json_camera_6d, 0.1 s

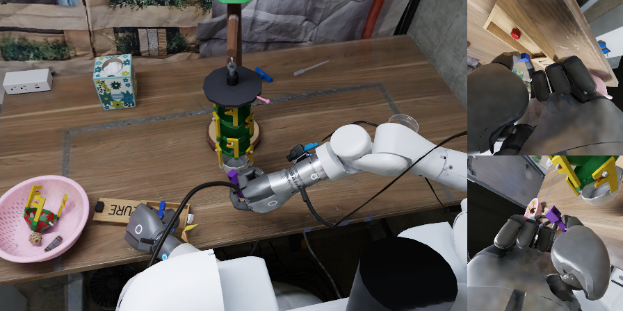R 9 66 968, -66 -34 67, 71 -56 42, 10, tips -71 -144 230, -70 -164 231, -35 -137 137, -14 -139 133, 0 -145 126. L -180 140 1050, 10 7 99, -99 -3 11, 9, tips -75 149 211, -74 168 212, -43 145 119, -22 148 117, -5 154 112. Camera 968, 0 -62 -78
{"right": {"position": [0.009, 0.066, 0.968], "rotation": [-0.229, -0.754, -0.616, 0.713, -0.561, 0.421], "gripper": 0.010, "thumb": [-0.071, -0.144, 0.230], "index": [-0.070, -0.164, 0.231], "middle": [-0.035, -0.137, 0.137], "ring": [-0.014, -0.139, 0.133], "little": [0.000, -0.145, 0.126]}, "left": {"position": [-0.180, 0.140, 1.050], "rotation": [-0.038, 0.997, -0.067, -0.994, -0.031, 0.105], "gripper": 0.009, "thumb": [-0.075, 0.149, 0.211], "index": [-0.074, 0.168, 0.212], "middle": [-0.043, 0.145, 0.119], "ring": [-0.022, 0.148, 0.117], "little": [-0.005, 0.154, 0.112]}}

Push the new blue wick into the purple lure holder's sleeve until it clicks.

{"right": {"position": [0.009, 0.066, 0.968], "rotation": [-0.229, -0.754, -0.615, 0.713, -0.560, 0.421], "gripper": 0.000, "thumb": [-0.071, -0.144, 0.230], "index": [-0.070, -0.164, 0.230], "middle": [-0.035, -0.137, 0.137], "ring": [-0.014, -0.139, 0.133], "little": [0.000, -0.145, 0.126]}, "left": {"position": [-0.158, 0.127, 1.022], "rotation": [-0.108, 0.993, -0.040, -0.961, -0.094, 0.262], "gripper": 0.000, "thumb": [-0.075, 0.149, 0.211], "index": [-0.074, 0.168, 0.212], "middle": [-0.043, 0.145, 0.119], "ring": [-0.022, 0.148, 0.118], "little": [-0.005, 0.154, 0.112]}}
